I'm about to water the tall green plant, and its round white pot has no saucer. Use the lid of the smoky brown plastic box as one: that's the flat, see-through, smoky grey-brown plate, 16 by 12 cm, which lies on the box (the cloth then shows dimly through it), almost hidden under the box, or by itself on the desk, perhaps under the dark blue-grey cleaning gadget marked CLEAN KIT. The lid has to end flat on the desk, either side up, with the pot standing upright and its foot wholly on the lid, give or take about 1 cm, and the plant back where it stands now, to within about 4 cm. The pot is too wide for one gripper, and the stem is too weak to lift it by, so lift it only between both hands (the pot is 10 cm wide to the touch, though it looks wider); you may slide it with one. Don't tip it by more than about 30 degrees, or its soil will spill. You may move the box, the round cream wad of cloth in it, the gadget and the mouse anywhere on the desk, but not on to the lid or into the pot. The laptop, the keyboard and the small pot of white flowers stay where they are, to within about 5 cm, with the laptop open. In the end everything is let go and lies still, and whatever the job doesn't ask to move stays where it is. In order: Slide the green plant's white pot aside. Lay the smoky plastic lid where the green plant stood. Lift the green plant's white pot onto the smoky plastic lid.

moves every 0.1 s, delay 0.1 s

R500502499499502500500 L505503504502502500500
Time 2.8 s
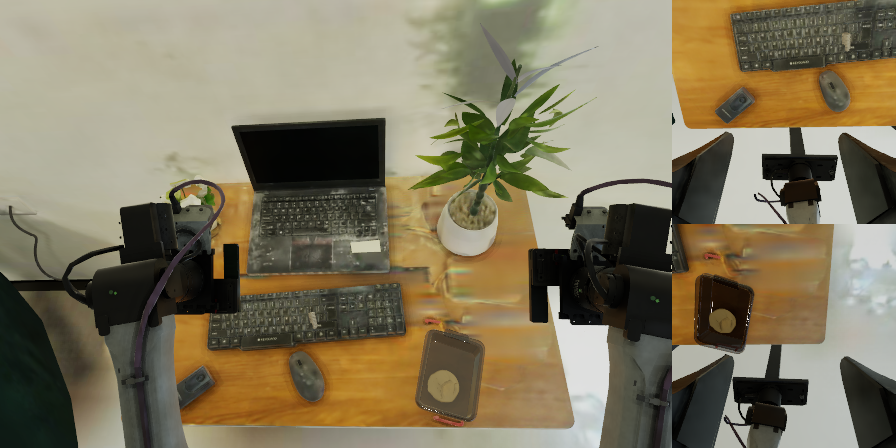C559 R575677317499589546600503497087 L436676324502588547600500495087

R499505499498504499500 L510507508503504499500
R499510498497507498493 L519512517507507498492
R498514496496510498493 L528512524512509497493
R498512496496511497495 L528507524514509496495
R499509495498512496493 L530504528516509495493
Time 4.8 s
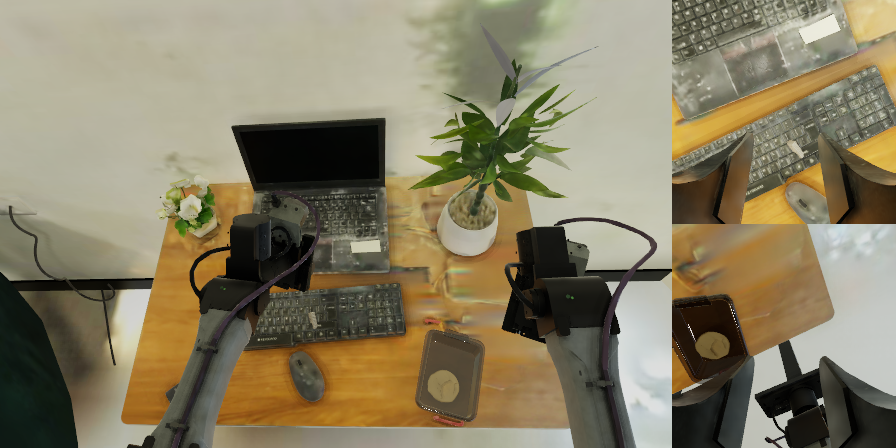C559 R571696312530591529589484458053 L469703354533564569591496460053

R504505494506512491492 L534504528513509491493
R504506494507512490492 L537500530514509491493
R502510492507512489495 L543505531515510490500
R504506494506511491500 L536504524512509492500
R505505495507511491493 L536504524512509491493
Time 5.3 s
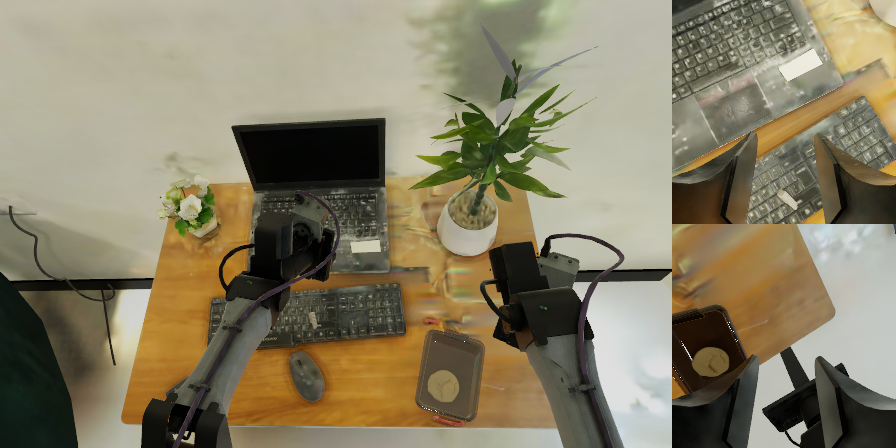C559 R570702310540587528583479448046 L480711363543555572587495451047

R506506495509511490493 L537500526514509490493
R504509493509511489495 L543504529515510490500
R505505494508509490500 L537504521512509492500
R506504496509509490492 L537503521512509491493
R507505496511509489492 L538500522513509490493
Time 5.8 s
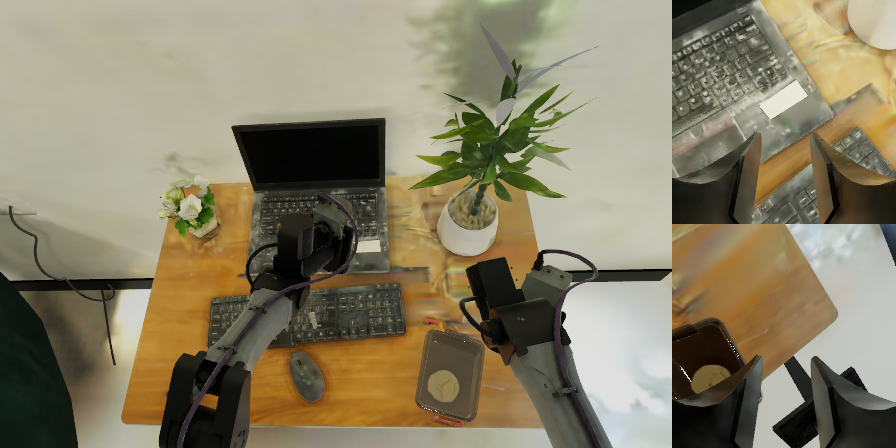C559 R569707309551581530575475439036 L491718371553544573582495443038

R506508494511509488495 L543503526514510490500
R506504496510508490500 L537501520512509491500
R507502497511508490493 L538495522514509491493
R507503497513508490493 L540487527516509489493
R506507495513507489495 L546488531518511488500
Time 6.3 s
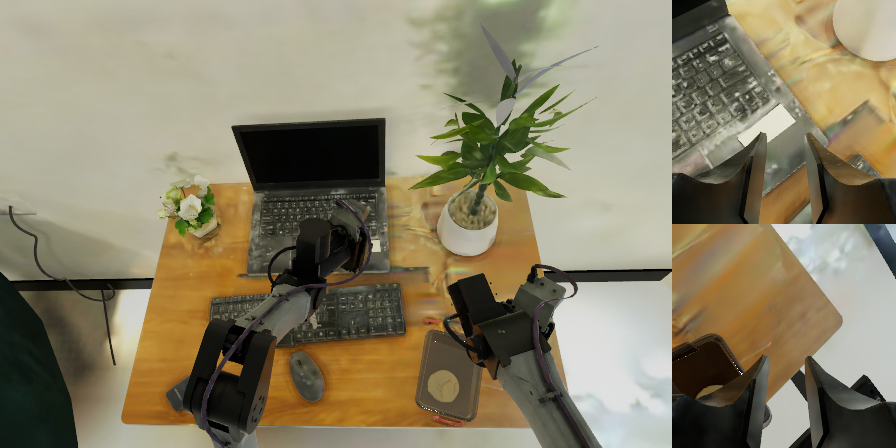C559 R568713308559573534569476432025 L502727378560536571577495437027

R506503496511506491500 L539489525515509490500
R507502497512506491493 L539490523514509491493
R507502498514506490493 L540488524515509490493
R506505496515505489500 L546490529516510489500
R507501497512504491500 L538492520513509491500
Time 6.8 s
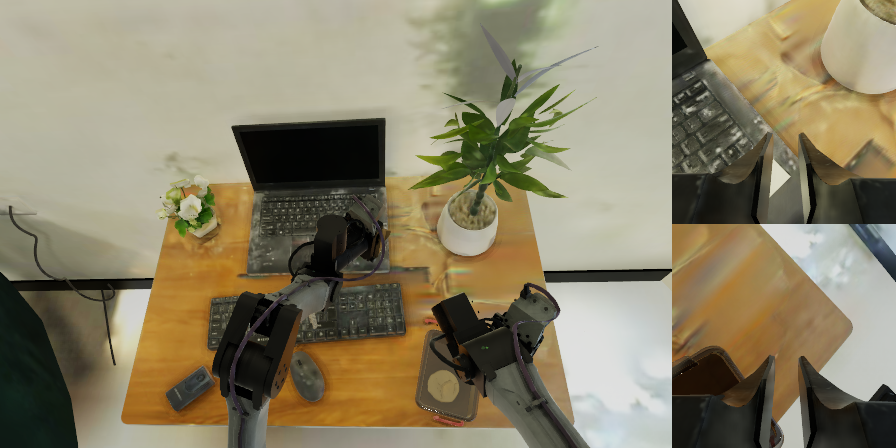C559 R568718307565566538565478427019 L512732386567525570572497431020

R507500498513504491493 L538495518511509492493
R507500499515504491493 L540492519510509493493
R506504497516503490500 L546492525511509492500
R506500497513503492500 L538494516509508494500
R506498499514502492500 L538498514506507495494
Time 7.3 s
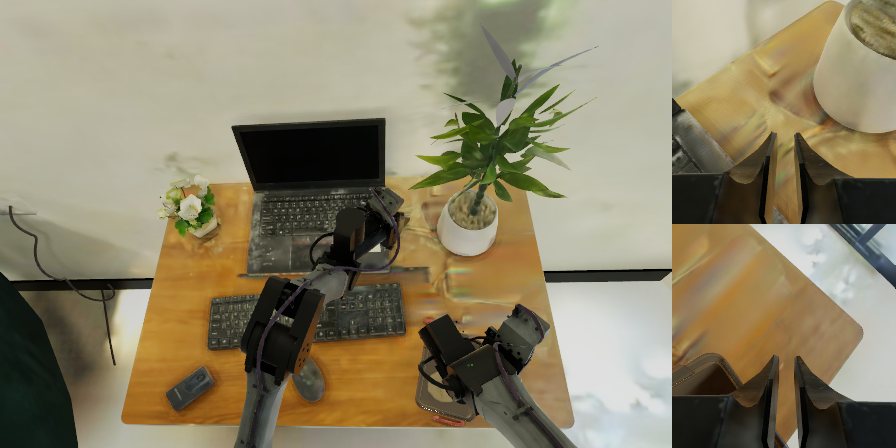C559 R567723306570556544562483423012 L525735395574515566567499426014

R506498500516502492500 L539499516504507496494
R506502497516501491500 L544498521504507496500
R506500498513501492500 L536503513502507498500
R506497500513501493493 L532510508499506499500
R506496501513501494493 L528512506498506500500
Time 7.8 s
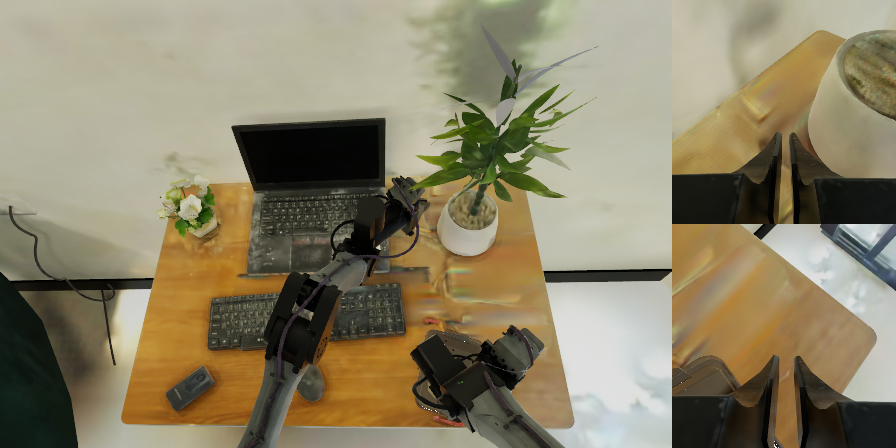C559 R567727305572547550561491421010 L537734403577507563563502422006

R506497499512501493500 L527509508498505500500
R505496498510501493500 L525509505498505500500
R505495499509501494505 L522508503498505500500
R506495498507500493505 L519509501498504500500
R507497497505500493500 L517509500498504500493
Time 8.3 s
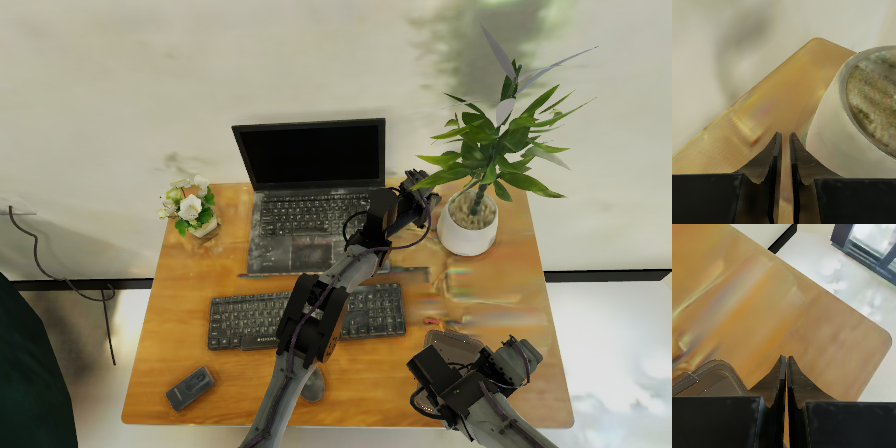C559 R566728305573540555560499420001 L545735408579507561561502421006

R506496497504500493500 L516509499498504500493
R506496498504500493500 L516507499498504500500
R506496497504500493500 L516507499498504500500
R507497496503500493500 L516506499499504500500
R507496497503500493500 L513506498499504499500
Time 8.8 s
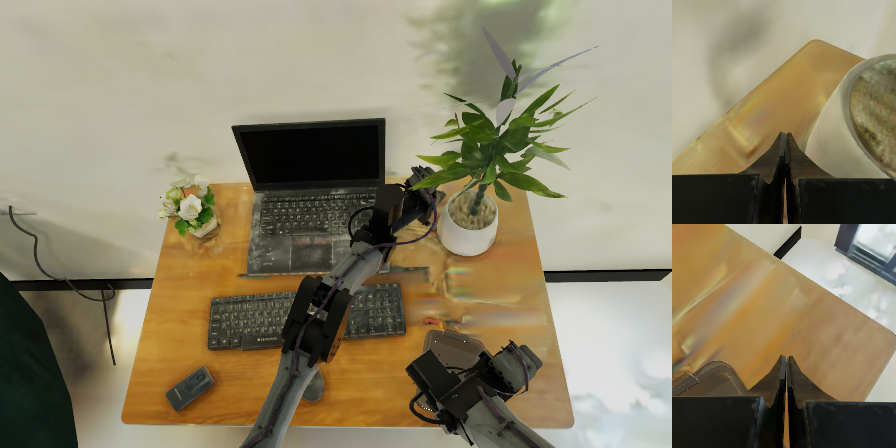C559 R566729305573538557561502420001 L548735410580508560560502420000

R507495497502500493500 L511508496499504500500
R506495497501500493500 L509508495499503500500
R506495497501500493500 L509506495499503499500
R506495496500500493500 L509504495500503499500
R507494496500500493500 L509504495500503499500
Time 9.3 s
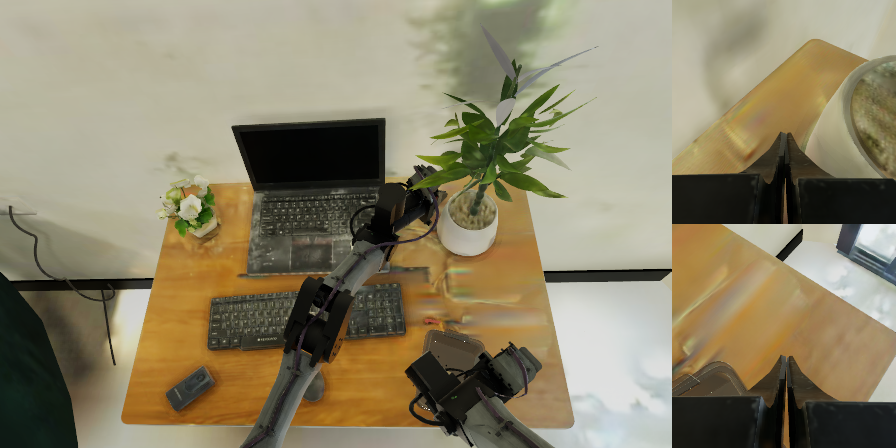C559 R566729305573537557560504420001 L548736410580509559560501420000

R507494496500500493500 L509504495500503499500
R507494496500500493500 L509504495500503499500
R507494496500500493500 L508504496500503499500
R507494496500500493500 L508503496500503499500
R507494496500500493500 L505502497
R507494496500500493500 L503499499
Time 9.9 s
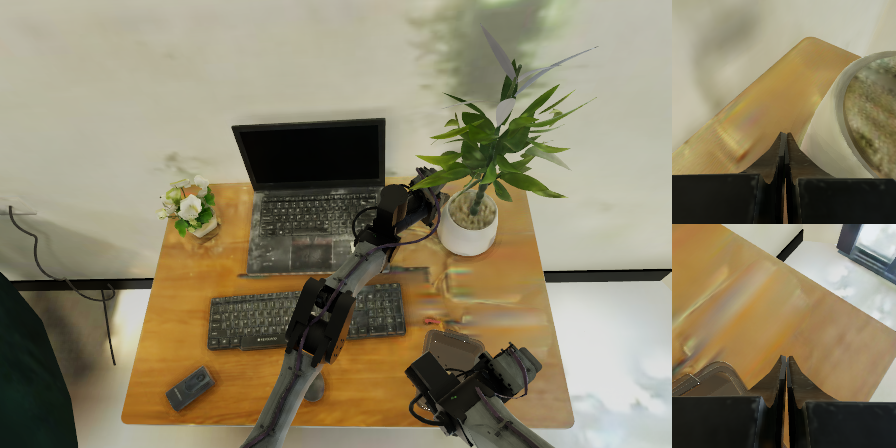C559 R566729306573536557560504420001 L550738409581509558558501419000

R506496496499500494500 L502498500
R506497495498500495500 L502498500
R505499495497500496500 L502499500
R504500496497500497500
R503500496498500498500
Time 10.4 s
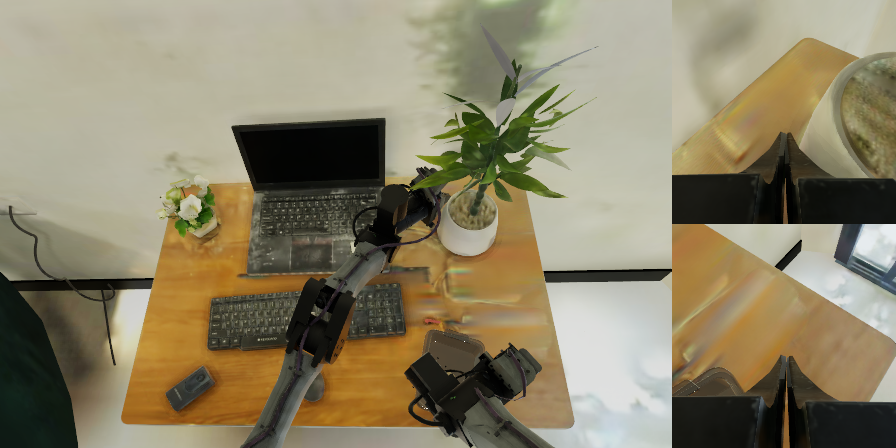C559 R567728306575532558560503420001 L550737409581509558558501418000

R503500496498500498500
R503500496498500498500
R503500496497500498500
R503500496497500498500
R502500496497500498500
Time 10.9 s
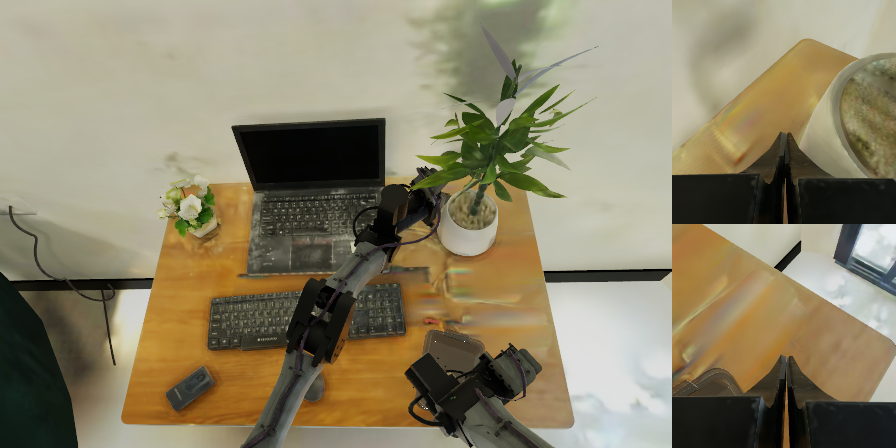C559 R567728305575532558560503420001 L550738409582509557557501418000

R502500497498500498500
R502500497
R502500498
R502500497
R502504497 L502499498
R502508497 L504499496500502500500
R501516498 L509500490500505500500
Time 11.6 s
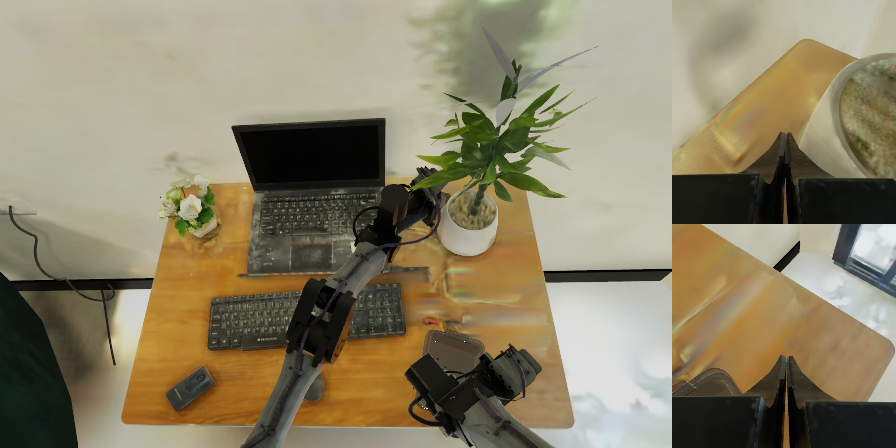C559 R568728305575532557560502420001 L551738409582508557557501418000

R499521500 L514500485500507500500
R496521503 L519500480500509500500
R493519505502499502500 L522500477500510500500
R487512508503499503500 L524500474500511500500
R483507508503499503500 L526500471500512500500
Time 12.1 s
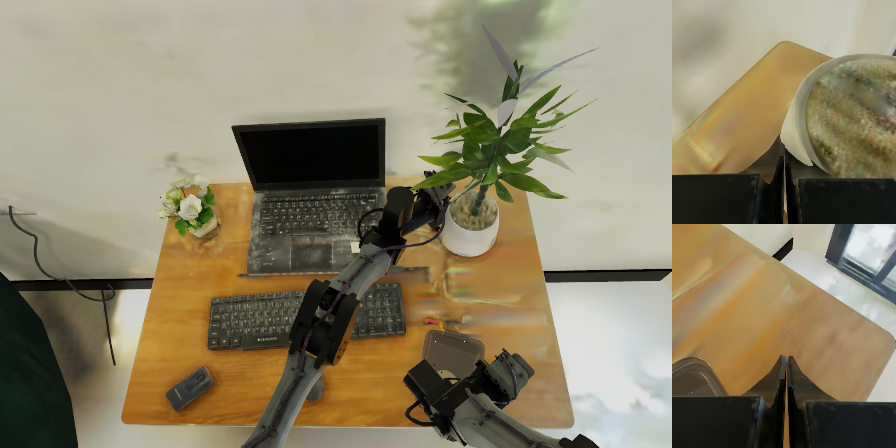C559 R567736304576532557561497421001 L555737405586508551551500414000

R480503509503499503500 L531500465500514500500
R478498511503499503500 L535500460500516500500
R479498508 L536500457500517501500
R481499505 L535500457500518501500
R484499503499500501500 L532501457500518501500
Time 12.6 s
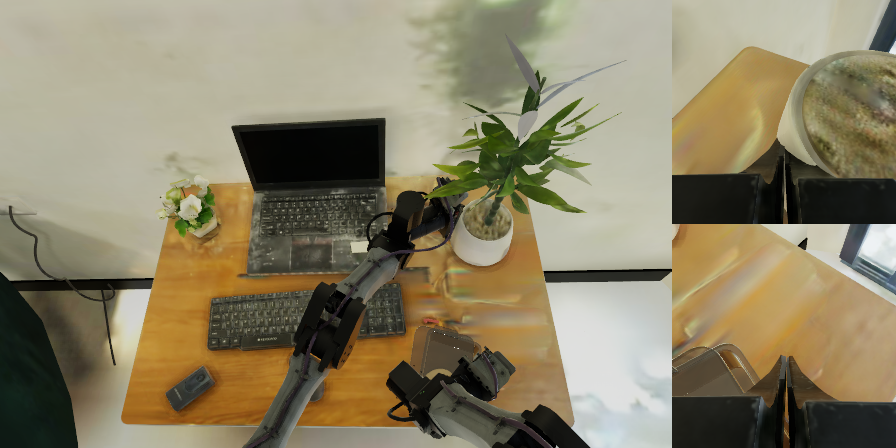C559 R559737308574530561563501423001 L564737396592508540540500408000

R488499501 L529501458500517501500
R495495498 L526502458500517501500
R499491497497501501500 L525502458500517501500
R507482496496501501500 L523502456500515501500
R512472495496501502500 L521502454500513501500
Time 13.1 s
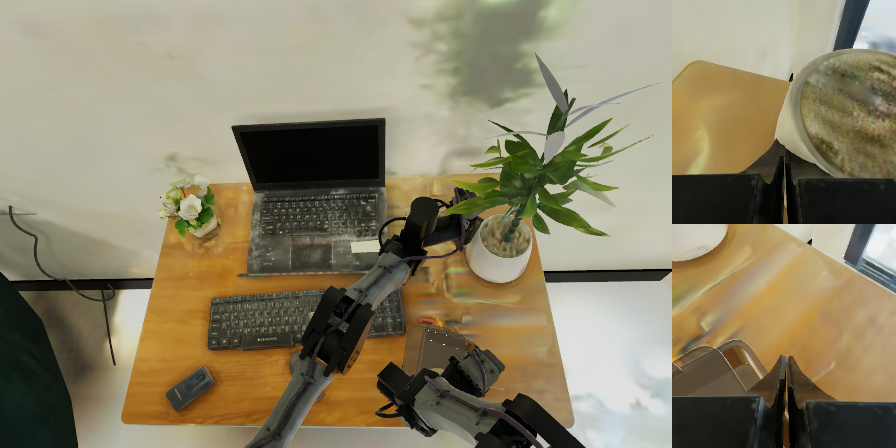C559 R557736308573530561564501423001 L572737387596507527527500404000

R522469494495500504507 L518502455500510501500
R532475492491500504507 L516493457501508500500
R541489491486498505510 L513475468503506498500
R540499495484495507507 L510460479506505495500
R537503500484492510512 L499456491506504495500
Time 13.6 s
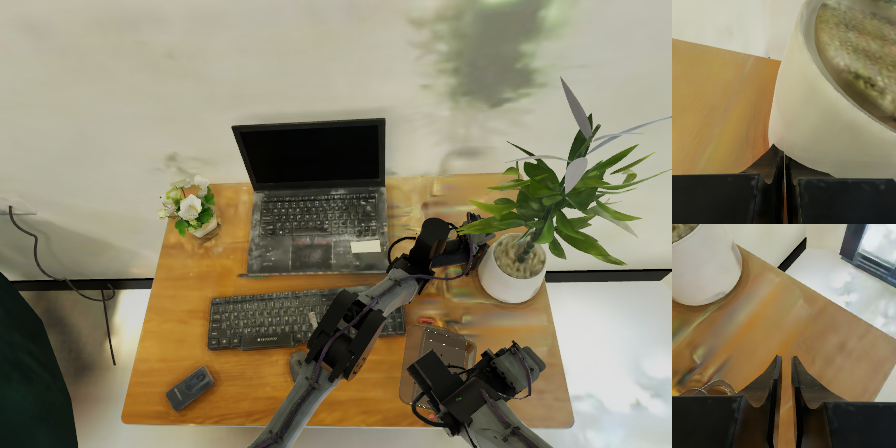C559 R569726306574535557559506420010 L576748375597513519520496402000

R532503507485489511508 L488456499506503495500
R515501512489487509505 L489457500505503495500
R511502514491483508509 L478453501505502496514
R513502515493481509508 L467450503505501496506
R515499513496484508505 L466452504504500496500
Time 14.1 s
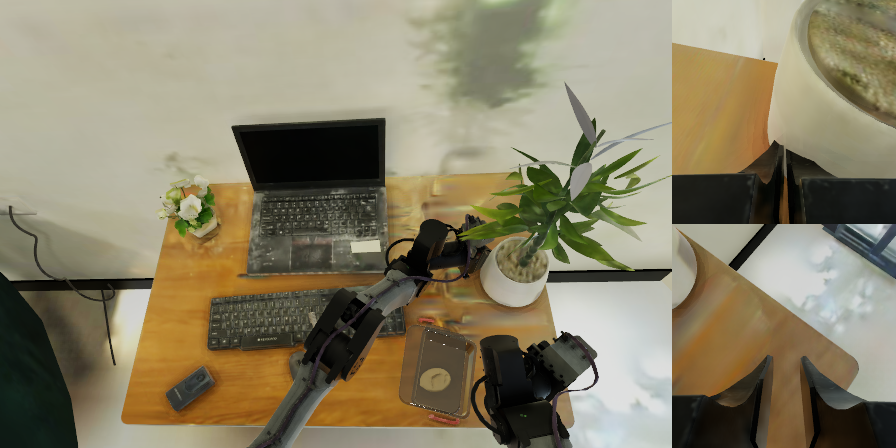C559 R586728303569553549559497419027 L571746372598514517518494402008

R514497516499479507510 L464447503502499495500
R511498520500473506510 L461447500499498496505
R512496520502474505506 L462453497497498497506
R513494523503469504509 L461453494492498498507
R515493527504465503509 L459455489487499499505
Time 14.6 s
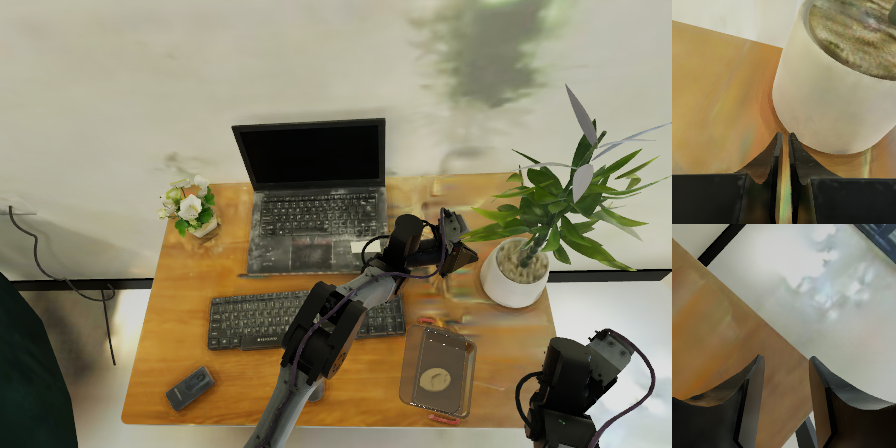C559 R596731302557564551569496428039 L559738371597515517519487403007

R512492525505469501506 L466463488488500499500
R513490528506466500510 L464469483484500500500
R515486531508463500510 L462475477481500501500
R518480530510469498506 L466481477482500502500
R519474534513467496509 L464478477481499502507
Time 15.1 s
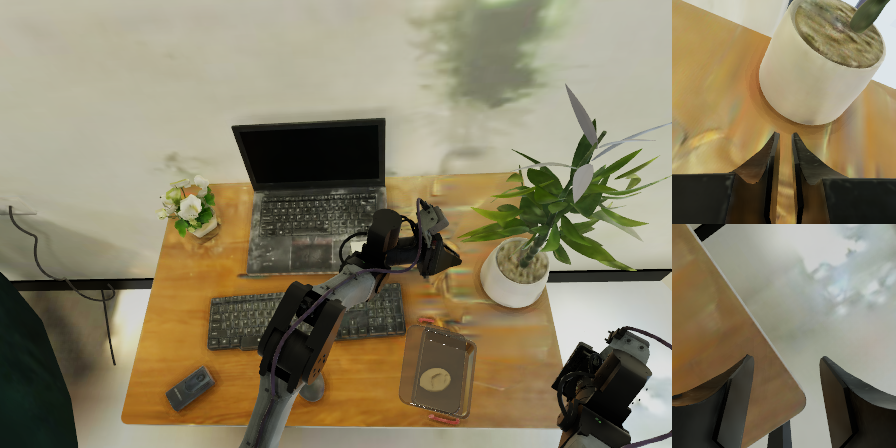C559 R604738300537574556583500445054 L548733364597519514520467408009

R517472537514464494509 L462476475480499501507
R516474533514470494506 L466479476482499501505
R512475533516469493508 L464478475481498501500
R507476534518468493508 L462479473479498501500
R508475532517473493505 L467482475482499501500
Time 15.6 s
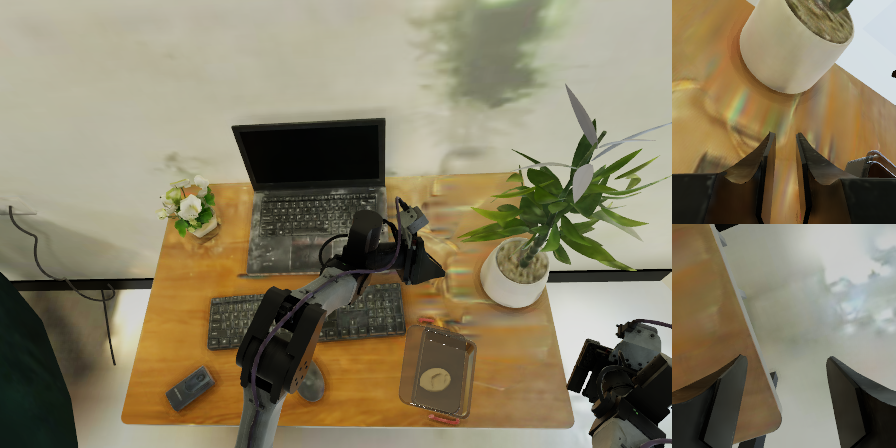C559 R607738305519573566594505468067 L539731358597523512522450416016

R508475533519472492507 L465481474480498501507
R507474534521470492507 L462481471478498500507
R508475531519474492505 L467484472481498500505
R507475531520472493508 L466484471480498500500
R505475532521470493508 L465486467478498500500
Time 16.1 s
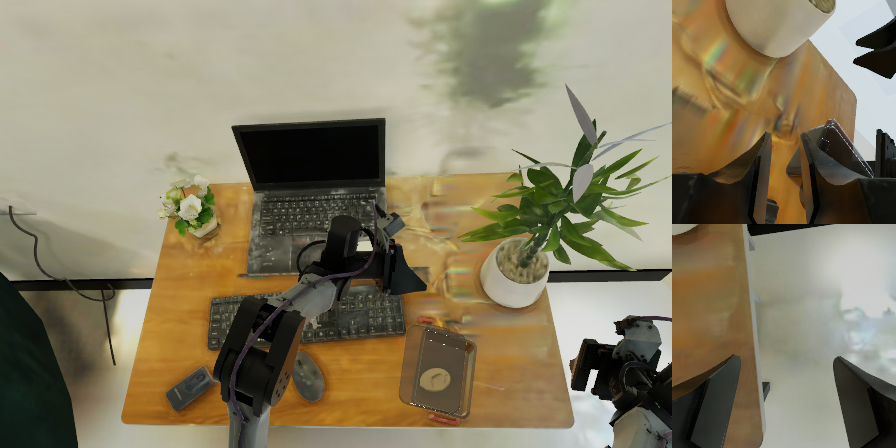C559 R608739312499566575599508494079 L527728350596527509526430433024

R505476527519475494505 L471488469481499500500
R499479526520475496500 L470490466479498499507
R494480526521473498500 L470493463478498499507
R496481523519477499500 L475494466481499499500
R493481524521477500500 L474494465480498499500
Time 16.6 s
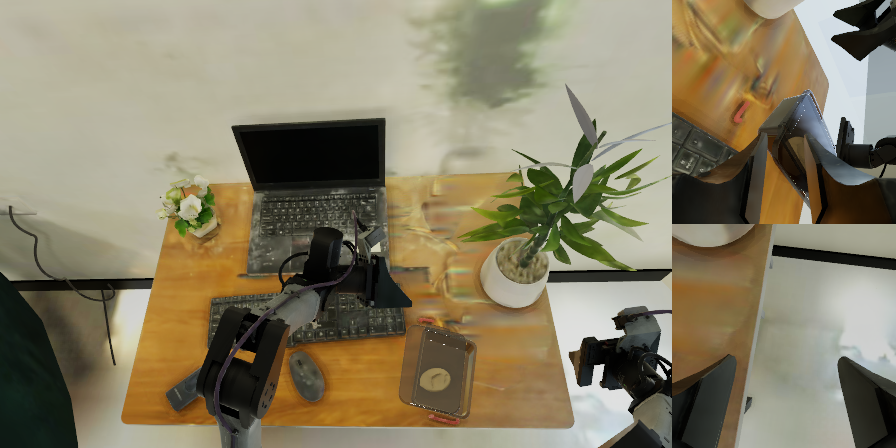C559 R609739318483558580598507517083 L519730340596529505528417451030

R489480525524476502500 L473494462478498498500
R491480522522480502500 L475493466482498498500
R490480523523479503500 L474494465480498497507
R489478523524478504500 L475494465480498497507
R491479522522480504500 L478494466482498497505
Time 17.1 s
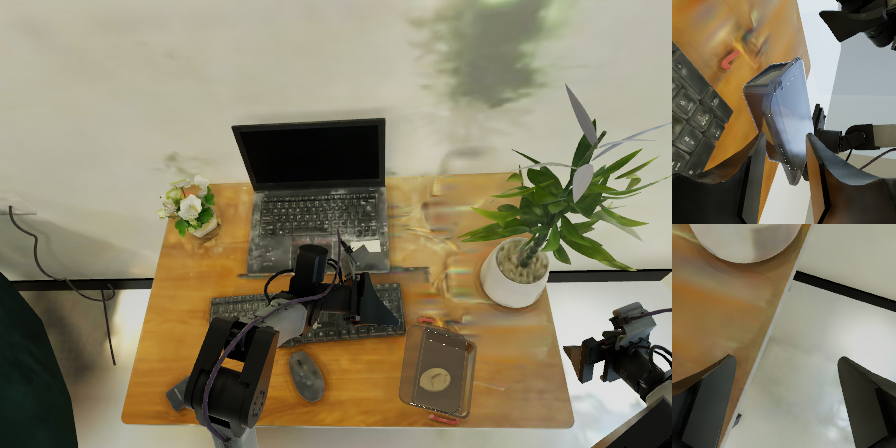C559 R607739324465547581593506537083 L512732330596529502528408473035

R489480518520483504500 L483494468485499497505
R487479514519486504500 L487495470487501497505
R489479514518488504500 L488496471489501497500
R491480514517489504500 L489496475491501497500
R492480513515491505500 L489495477493500497500
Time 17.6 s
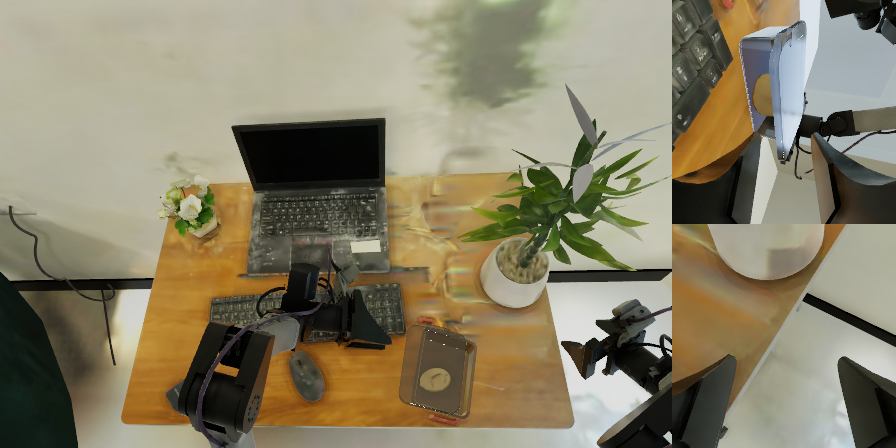C559 R605739327452538579586504550083 L508735321596528497528404491042

R493480511514493504500 L491494481495500497500
R493480510513494505500 L492493483497501497500
R494480509513495504500 L494493485498501497500
R495481510512496504500 L494493485499501497500
R495481510512496504500 L494495483498501497500
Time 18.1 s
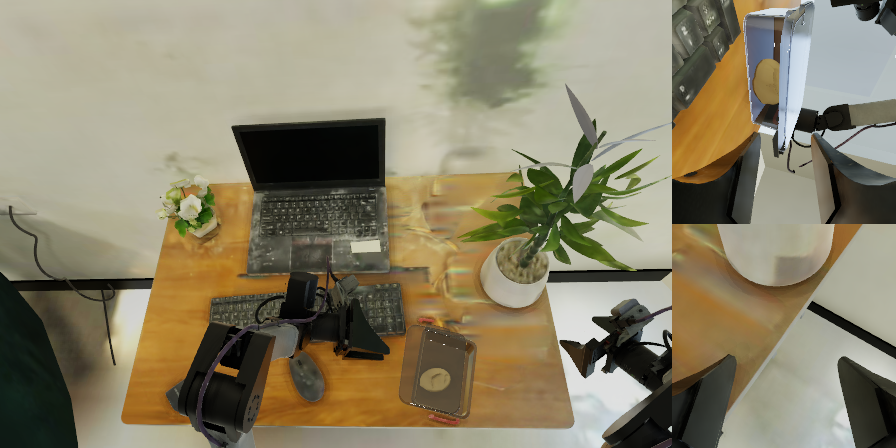C559 R604739328448536578584503555083 L507737317596527495527404497042

R496481510512497505500 L495494484498501497500
R496481509512497505500 L495493487
R497482509512497505500 L496492489
R497482509511497504500 L496492489
R498482509511498504500 L495493489
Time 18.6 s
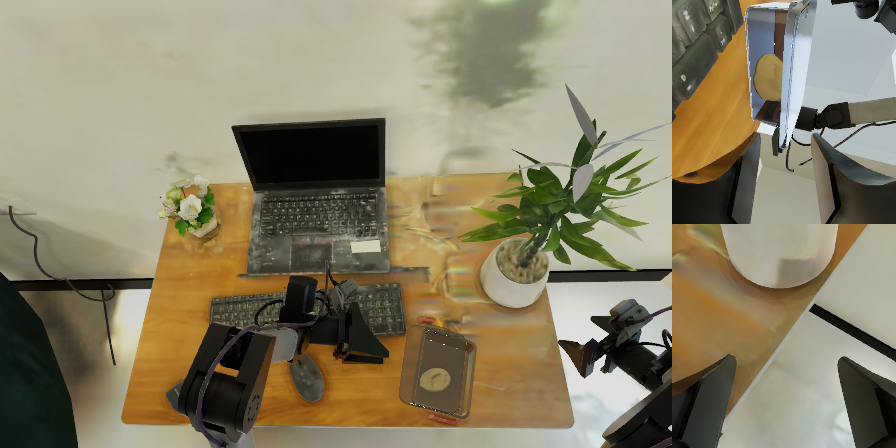C559 R604739328447535577583503556083 L507737316596527495526404498042

R498481509511498504500 L495493489
R498481509511498504500 L495493488
R498481509511498504500 L495493488
R498481509511498504500 L495493488
R498481509511498504500 L495493488
R498482509511498504500 L495493489
R497486507509498504500 L495493488
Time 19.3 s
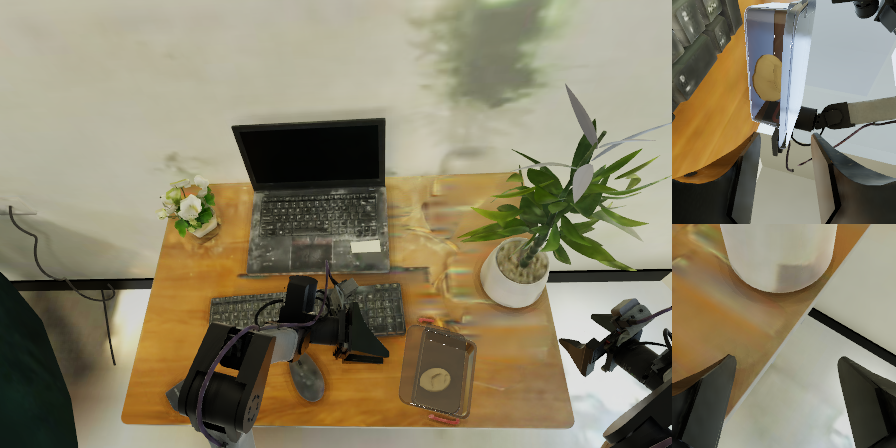C559 R604737330446531578582501557083 L507737315596526495526403499042

R497490504507499504500 L496493491
R497492503505499504500 L497492494
R497493503504499503500 L497492494
R497493502504499503500 L497492494
R497494502504499503500 L497492494
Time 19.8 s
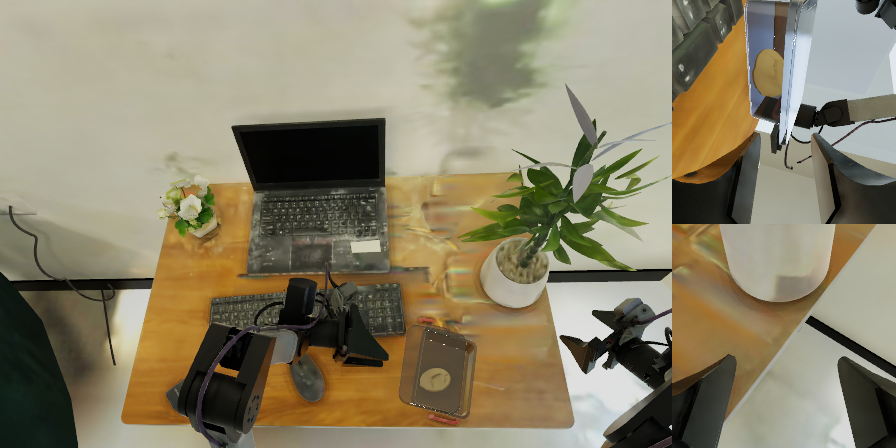C559 R604736330445529578582500557083 L507737314596526494526403500042

R497494502504499503500 L497492494
R498494503504500503500 L497492494
R498494503504500503500 L497493496
R498494503504500503500 L498496498
R498494503504500503500 L498499499
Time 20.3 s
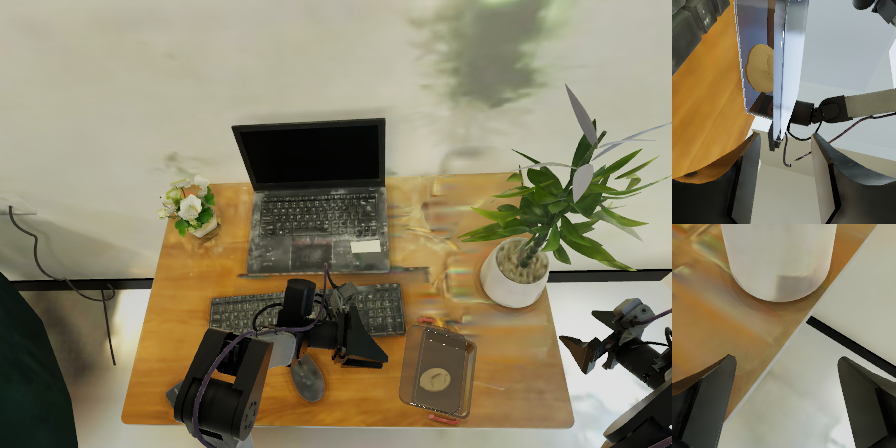C559 R604736330445529578582500557083 L506735313597525494525403498042

R498493503504500503500 L498501500
R498494503504500503500 L498501500
R498493503504500503500 L498501500
R498494503504500503500 L498501500
R498493503504500503500 L502503500
R498494503504500503500 L506505500499500499500
R498493503504500503500 L514507499
R498493503504500503500 L522511499499500498500
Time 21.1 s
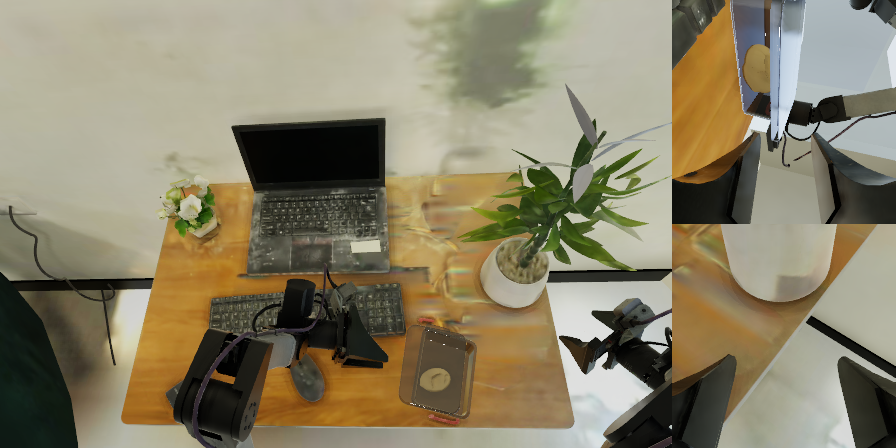C559 R604736330445529578582500557083 L507734313597523495523403497042

R498494503504500503500 L526514497
R498493503504500503500 L527515498
R498493503504500503500 L526512503500497501500
R498494503504500503500 L526511505501496501500
R498494503504500503500 L522512506500495502500
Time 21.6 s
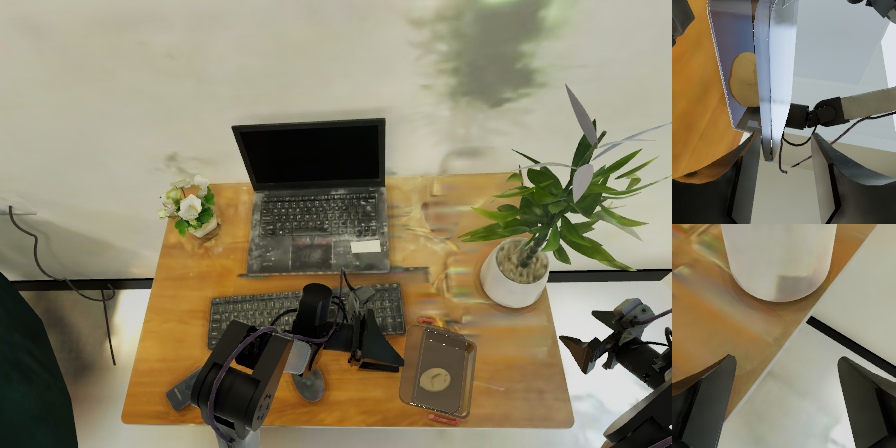C559 R604736330445529578582500557083 L516736311598519490519402498042

R498493503504500503500 L518512507500495502500
R498493503504500503500 L512511508500495503460
R498494503504500503500 L508511508500495503460
R498493503504500503500 L506511507500496503476
R498493503504500503500 L506512507500496503493
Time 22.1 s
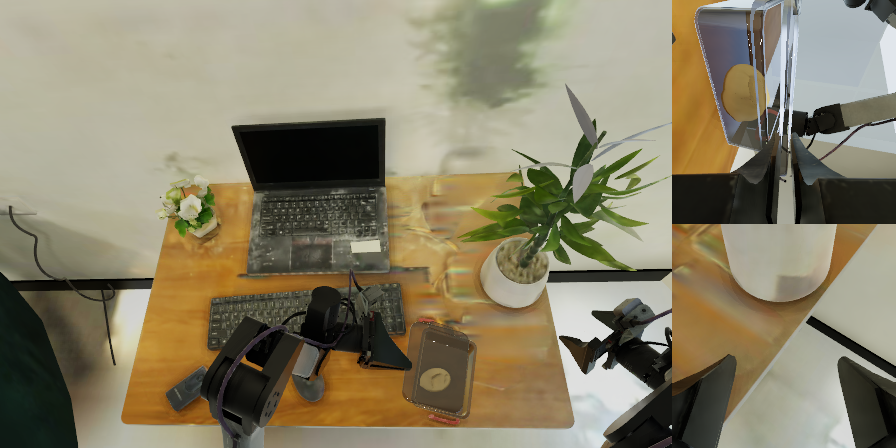C559 R604736330445529578582500557083 L519736311598519491519402498008

R498494503504500503500 L506512507499496503493
R498494503504500503500 L506513506499496503493
R498493503504500503500 L505513506499496504493
R498494503504500503500 L505514506499496504493
R498493503504500503500 L505513506499496504493
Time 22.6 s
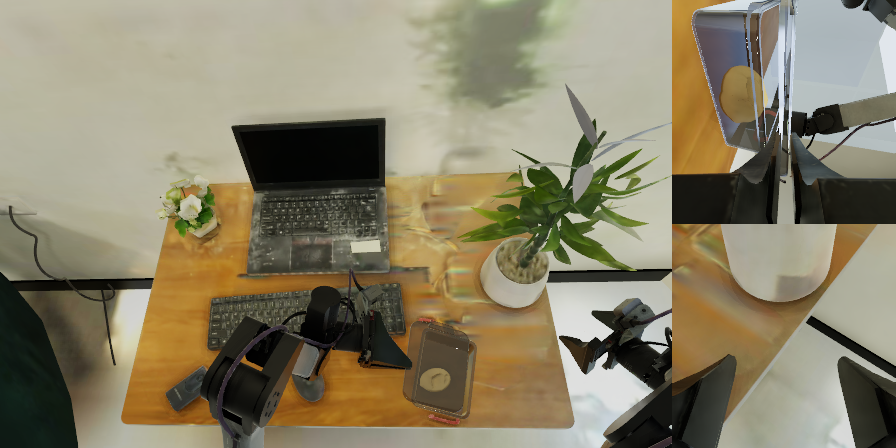C559 R604736330445529578582500557083 L519735311598518492518402497008

R498493503504500503500 L505511506499496504493
R498494503504500503500 L505508506499496504493
R498494503504500503500 L505505506499496504493
R498493503504500503500 L505499506499496504493
R498493503504500503500 L505492506499496504493
R498494503504500503500 L505482506499496504493
R498493503504500503500 L505474506499497503493
R498493503504500503500 L506475506500497503493
R498493503504500503500 L506479507500497503493
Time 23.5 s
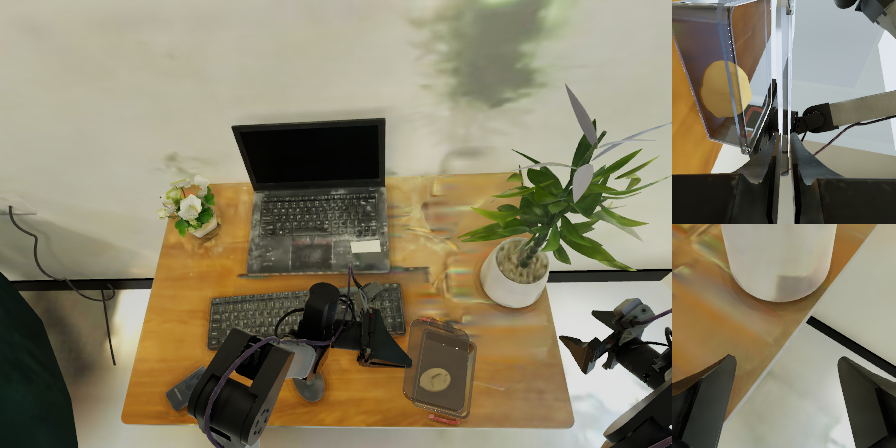C559 R604736330445529578582500557083 L519728311598519492519402498007

R498493503504500503500 L506490507499497503493
R498493503504500503500 L506497507499497503493
R498495502504500503500 L507501508500497503493
R499496502503500502500 L507500508501497502493
R499498501 L507499509502497502493
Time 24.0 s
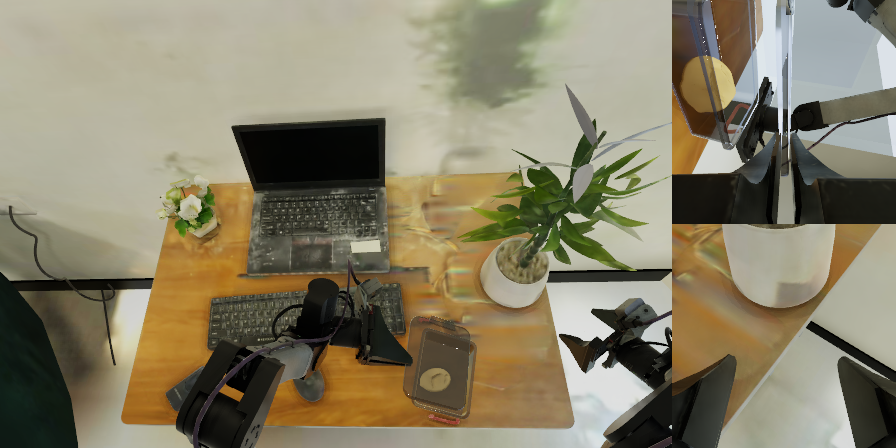C559 R603735330444526579582500558083 L519725310598520492520402500007

L507499509502497502493
L507499509502497502493
L507499509502497502493
L507499509502497502493
L507499509502497502493
